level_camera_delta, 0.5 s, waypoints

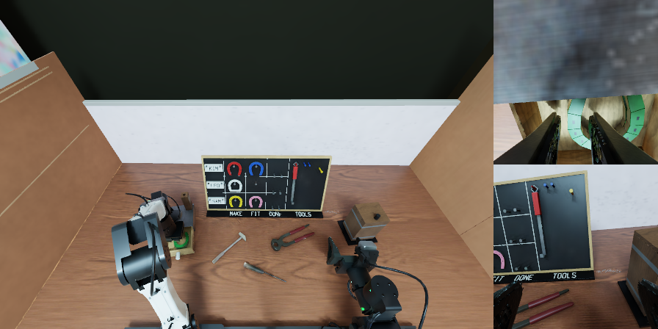R 309 661 282, -3 9 100, 100 10 2, 94. L -313 816 364, -1 100 1, 100 0 6, 22. Camera 849, -1 72 70, 100 2 0

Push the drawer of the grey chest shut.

R500500500 L504432490501500500499
